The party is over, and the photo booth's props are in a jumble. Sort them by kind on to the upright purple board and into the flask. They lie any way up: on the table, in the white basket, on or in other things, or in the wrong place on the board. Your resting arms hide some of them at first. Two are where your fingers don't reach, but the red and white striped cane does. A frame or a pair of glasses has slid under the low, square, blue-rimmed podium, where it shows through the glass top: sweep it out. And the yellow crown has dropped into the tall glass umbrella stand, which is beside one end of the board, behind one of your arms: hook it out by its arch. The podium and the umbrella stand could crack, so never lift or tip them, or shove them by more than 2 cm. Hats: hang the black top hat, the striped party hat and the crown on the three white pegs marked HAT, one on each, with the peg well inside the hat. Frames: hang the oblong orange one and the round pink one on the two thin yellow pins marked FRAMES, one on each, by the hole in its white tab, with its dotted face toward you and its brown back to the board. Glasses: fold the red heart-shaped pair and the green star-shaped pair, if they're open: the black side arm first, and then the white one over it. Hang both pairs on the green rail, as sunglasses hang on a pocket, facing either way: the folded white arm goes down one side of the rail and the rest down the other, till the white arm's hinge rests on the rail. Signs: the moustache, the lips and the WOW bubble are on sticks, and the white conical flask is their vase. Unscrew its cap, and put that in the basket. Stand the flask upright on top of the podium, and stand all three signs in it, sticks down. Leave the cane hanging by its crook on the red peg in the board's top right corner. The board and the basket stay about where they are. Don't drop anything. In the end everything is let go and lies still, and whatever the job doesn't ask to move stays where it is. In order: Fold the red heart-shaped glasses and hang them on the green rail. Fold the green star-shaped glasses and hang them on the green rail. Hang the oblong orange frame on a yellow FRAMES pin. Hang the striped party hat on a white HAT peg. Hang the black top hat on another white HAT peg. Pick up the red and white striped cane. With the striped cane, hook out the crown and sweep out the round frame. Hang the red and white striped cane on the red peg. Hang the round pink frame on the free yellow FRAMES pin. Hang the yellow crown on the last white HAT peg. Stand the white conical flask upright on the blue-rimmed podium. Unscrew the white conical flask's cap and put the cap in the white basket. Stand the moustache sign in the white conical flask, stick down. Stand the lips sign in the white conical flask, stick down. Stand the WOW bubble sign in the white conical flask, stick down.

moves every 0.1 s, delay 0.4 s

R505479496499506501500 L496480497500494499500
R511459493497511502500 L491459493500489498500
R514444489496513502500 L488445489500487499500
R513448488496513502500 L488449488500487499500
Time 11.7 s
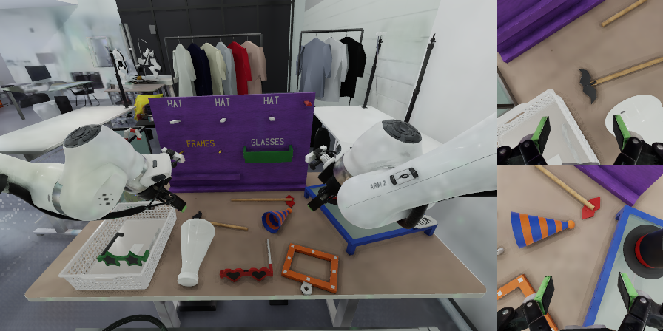C529 R549610391481584550578482560080e596502263 L436608391518586548585511448081e388502262

R513456491496514502500 L490456492500486498500
R514456490496514502500 L489455492499486498500
R515456489496515503500 L487455489499485498500
R515458488496516503500 L487457488500484498500
R515461488495516503500 L487460489500483498500
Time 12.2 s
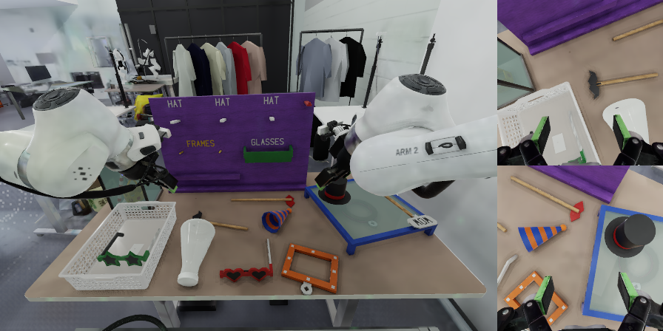C529 R555586387488586549591489541080e598505247 L431585387511585552595507469081e387506245

R515460488495517503500 L487461489500483498500
R516459488495517503500 L486459489500483498500
R516460488496516503500 L486460488500483498500
R508477493497509501500 L492477493499490499500
R501494497 L498493498
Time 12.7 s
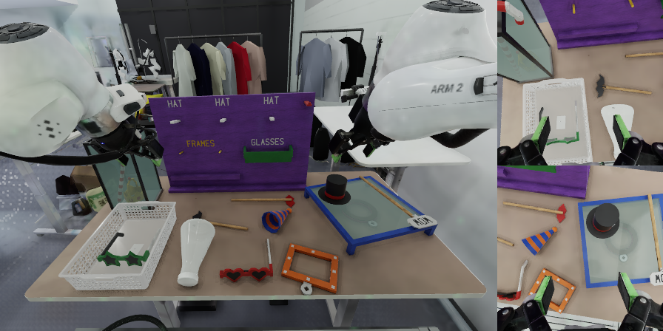C529 R563564382497589545599498512080e596508237 L424563382500585553600502498081e390511233

R498505501 L501504502
R501501501
R501499500
hold
hold
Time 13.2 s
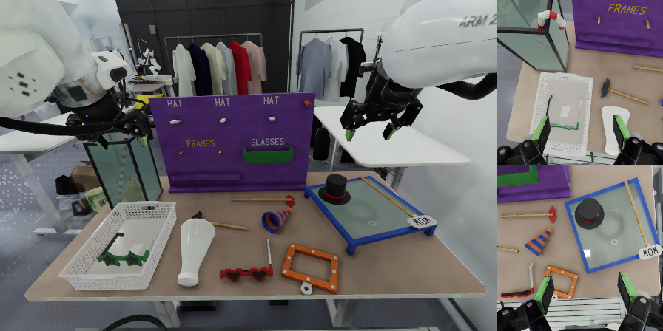C529 R567555378501591541600500498080e594509235 L420553379493585552599500513081e394513230

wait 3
R496502498500500503460 L511510494498508502460
R492503497500500505460 L521520488496515504460
R493502498501500504460 L517516491497511502460
R493502498501500504463 L514513494497511503462
R491504497500500506473 L518517492496515504471
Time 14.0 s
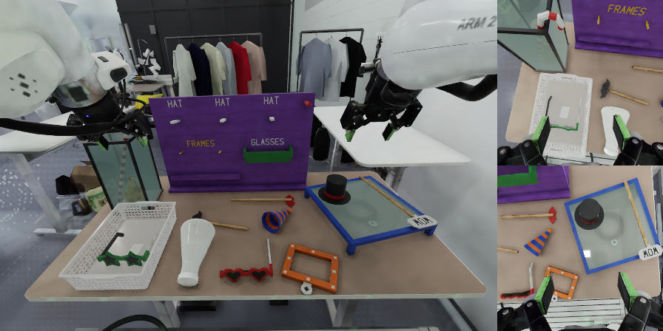C529 R567554378500591541600500498078e594509235 L422554378494585552600502509077e393513230

R493503498500500505482 L517516492497511502481
R493502499500500504491 L515514493497511502490
R491503498500500505500 L517516491496515504500
R492503498500500504500 L517515492497511503500
R494503498501500504500 L515515494497511502500
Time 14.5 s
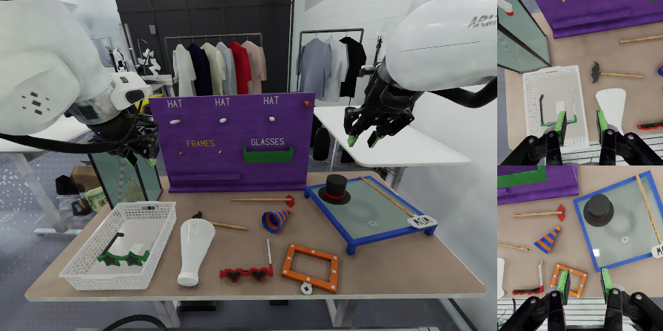C529 R563556377493591542600509498031e595510233 L432563373501589546599506485031e388512231

R491502497501500506500 L517517491496515504500
R492503498500500505500 L517516492496510502500
R493503498500500504500 L516515494497510503500
R491503498500500505500 L518517491497515504500
R492502498500500504500 L517515491497511502500
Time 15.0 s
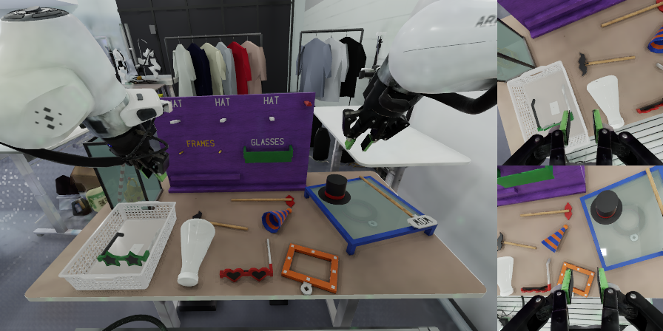C529 R560557375486590542599516498031e597510232 L441571367506592539591511461029e384511234

R493502497500500504500 L515514494497511502500
R491502497500500505500 L517517492496515504500
R493503498501500505500 L517515492496511503500
R495503499501500505500 L517515494497510503500
R493502499500500505500 L518515491496515504500
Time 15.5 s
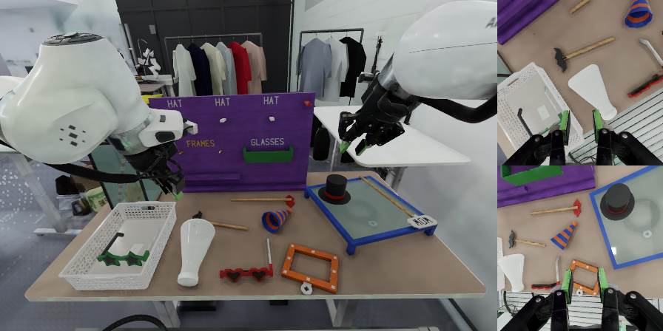C529 R556558374481589541598522498031e599511231 L448578364508594533581513442029e382508240

R494501499500499504500 L516515491496511502500
R494501499500500504500 L516515494497510502500
R494502498500500506500 L517516492497515503500
R495502498500500504500 L518515490497511503500
R495502499501500504500 L517515495496510503500
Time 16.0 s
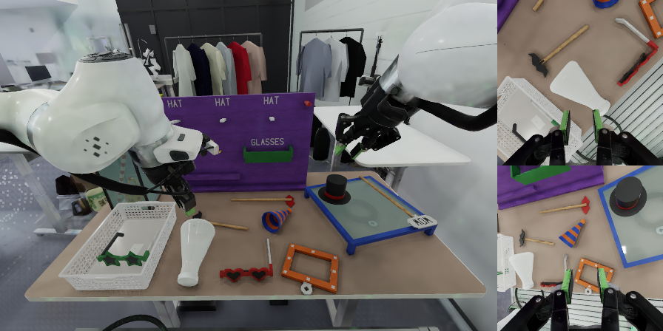C529 R553560373474587541596529498031e601512230 L459588358509597523564512424029e382506247

R493501499501500505500 L518516492496515504500
R494501499500500505500 L516515491496511503500
R498501499500500504500 L517515494497510502500
R498500500500500505500 L517516492496515503500
R498500500500500504500 L517515491497511503500
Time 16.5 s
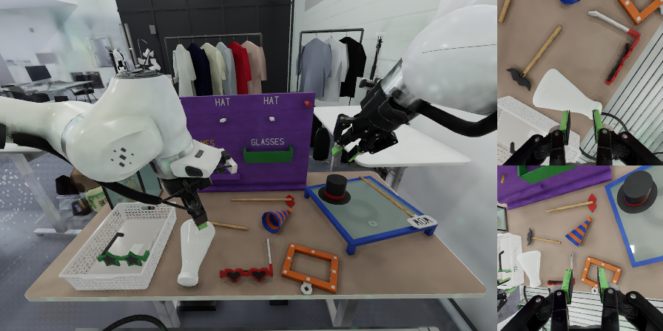C529 R550561372467585542593537498031e602512229 L467596353507599515543510410029e385503255

R498500500501500504500 L516514495497509503500
R498500500501500504500 L513510495498511503500
R498501500500499505500 L515514491496511503500
L510509497498506501500
R499499501 L506506499499505501500
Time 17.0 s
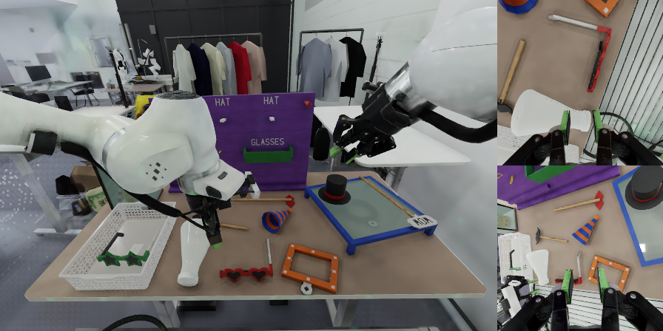C529 R550561371462583541590543498031e605513229 L474603349505600508525506403029e390502264

R498499501500500502500 L507505496499506501500
R498499501 L509508496498506502500
R499500501500500503500 L507506499498505501500
L505504500499504501500
L505504498499503501500
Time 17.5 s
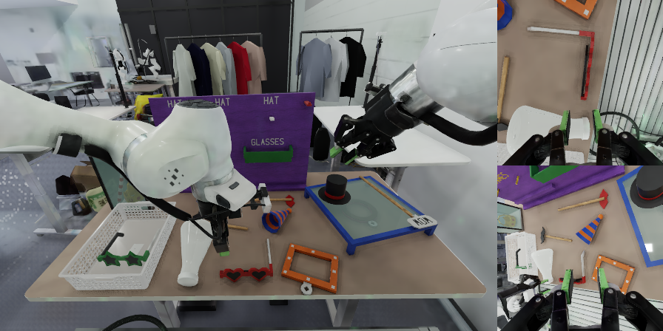C529 R549561371458581541588547499031e606513229 L480608345502600503510503401029e394502269

R499500500500500502500 L506505497499504501500
L506505499499504501500
L503503500
hold
hold
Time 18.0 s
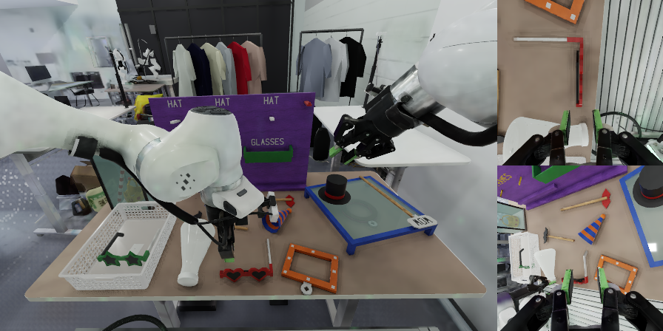C529 R549561371456580541587549498031e607513229 L483611344501600500503500400029e396502272

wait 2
L500514502
L500525502
L501530503499501499500
L501519502
L501512501
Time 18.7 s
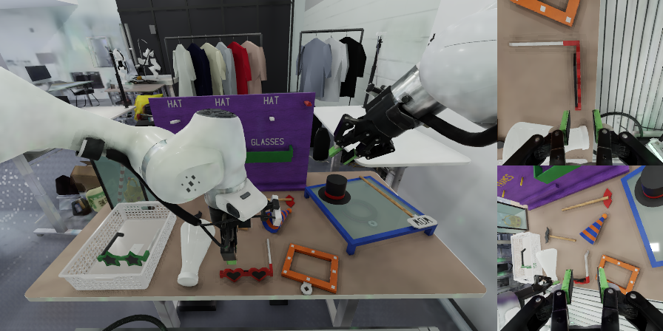C529 R549561371455579541587550499031e607513229 L483613344500600500501500400029e398502274

L500512500
L501513500
L501510501
L500504500
L500504500
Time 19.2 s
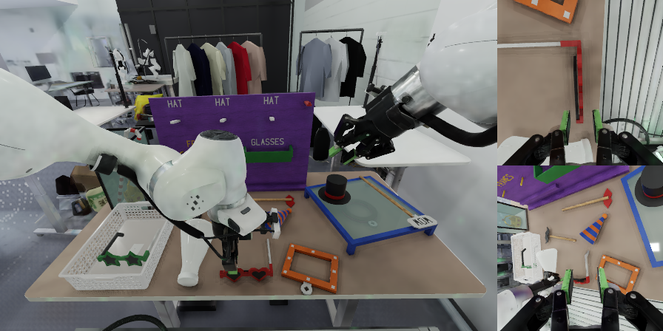C529 R549561371455579541587550499031e607513229 L483624344501600499500499400029e401502278

L500506500
L500509500
L501509500
L501506501
L500502501
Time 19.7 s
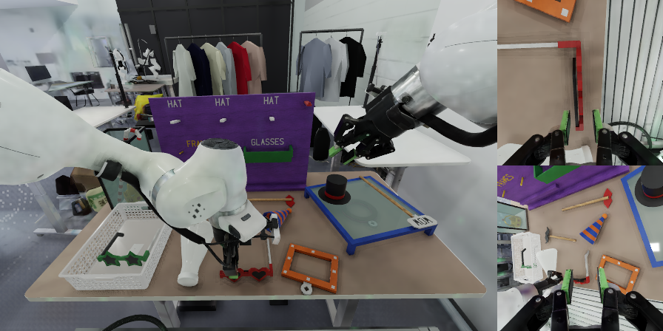C529 R549561371455579541587550499031e607513229 L483627344501600499500499400029e403503280

hold
hold
hold
L500500500500500500470
L500500500500499500470
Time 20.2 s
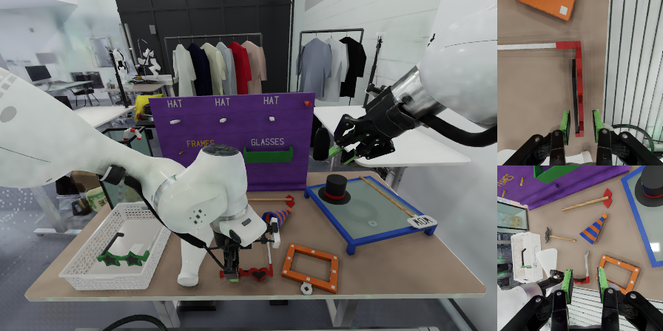C529 R549561371455579541587550499031e607513229 L484629344501600499500499400029e404503281

L500500500500499500474
L500500500500500500483
L500500500500500500492
L500500500500500500493
L500500500500500500494
hold
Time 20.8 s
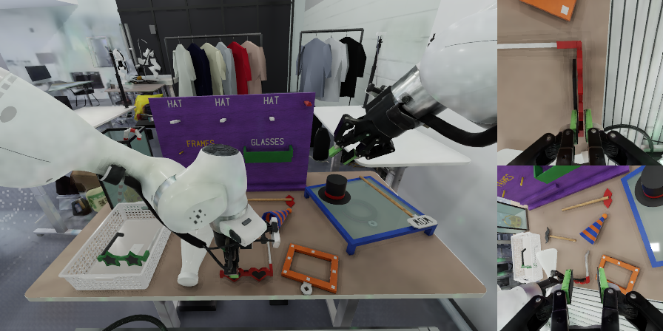C529 R549561371455579541587550499031e607513229 L484629345501600499501499400006e403503281

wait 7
R493500500 L500485500
R487500501 L500470500
R482500502 L501461501499499498494
R483500503 L503466502498498495494
R484500503 L506476508496496490494
R484500503 L509479512495494486494
R483500503 L510479514495493483494
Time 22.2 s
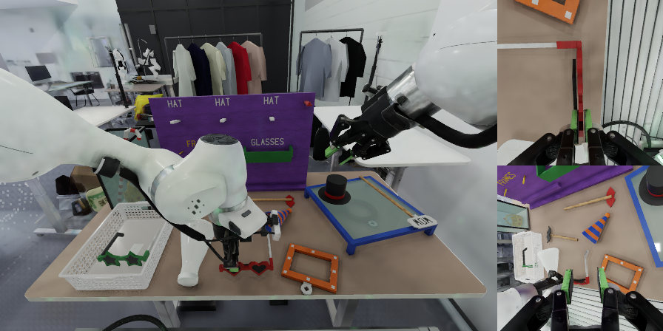C529 R544561371455579541587550499031e607512230 L484619345502600500501500400006e401502278

R483500503 L511479513495493483494
R483500503 L511479512495493483494
R484500503 L512478513495494483494
R483500503 L512478514495494483494
R483500503 L512477514494493483494
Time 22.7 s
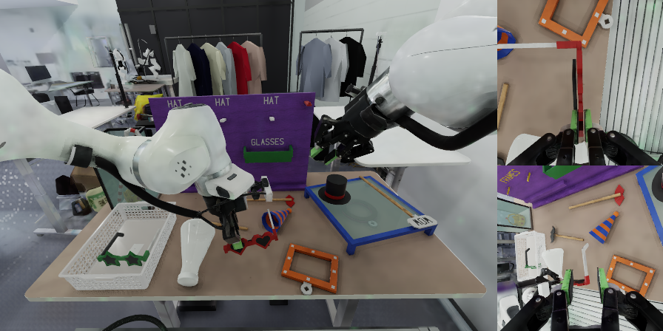C529 R536561372455579541587550499031e605510233 L488607351527596494512491401006e395502274

R483500503 L512479513495493483494
R483500503 L511480511495493483494
R483500502 L509484509495493483494
R483500502 L507487507495494483494
R490500502 L503494503498496490493
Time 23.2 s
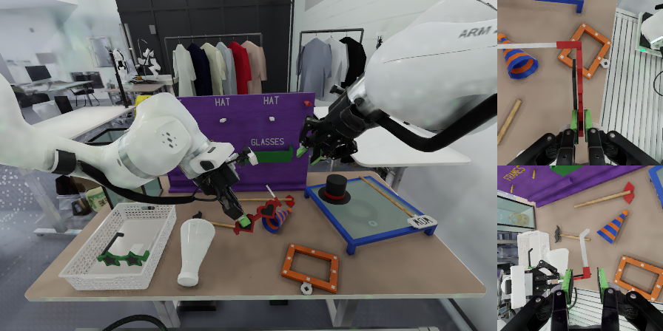C529 R528561373455579541587550499031e603509237 L493596359555583492520477405006e392501274

R491500503 L503496501498497491494
R491500502 L503495500497496490494
R489500502 L502496502497496489493
R493501502 L501499500499498494494
R495500502 L503496499499498495494
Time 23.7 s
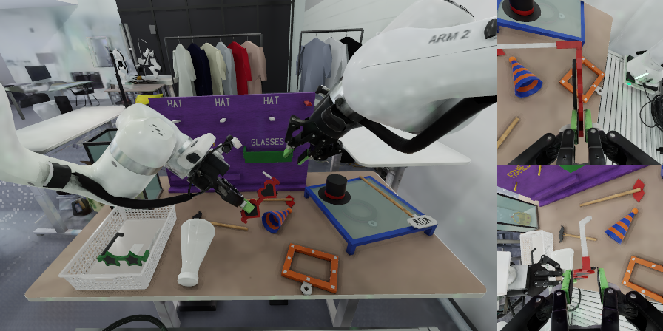C529 R522561373455579541587550499031e601507240 L496590363573568494523466409006e391501275

R493500501 L502497500498497493494
R491500501 L501498501498497492494
R492501502 L501498500498497492494
R494500502 L502497500498498494494
R497500502 L501498499499499496494
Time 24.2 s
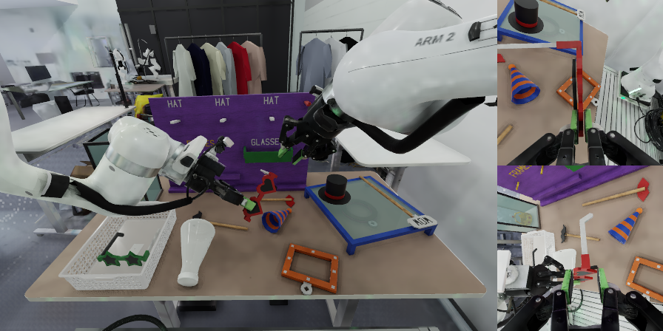C529 R518561374455579541586550499031e600507241 L497589363582557496524460412006e390501275

hold
hold
hold
hold
hold
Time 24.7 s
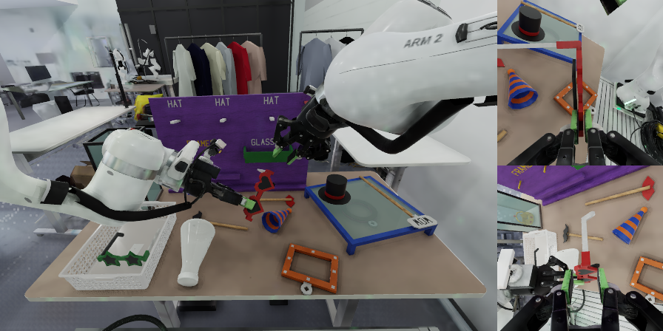C529 R515561374454579541586550499031e600506243 L497589364586550498524456414006e389502275

hold
hold
hold
R495508504500501501500
R491516508
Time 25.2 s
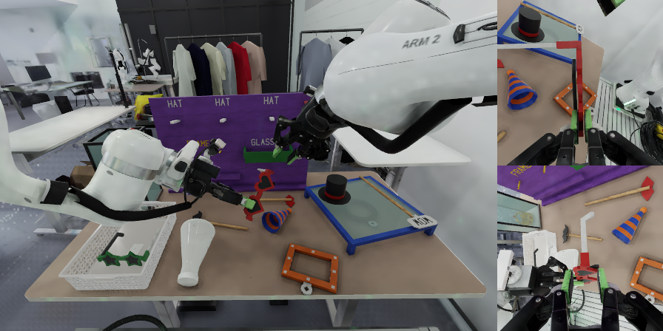C529 R515562374455579541587550499031e599506244 L497589364587550498523455413006e389502275

R492514507
R494510505
R495506503
R495508503
R495508504
R496505502
R495506502
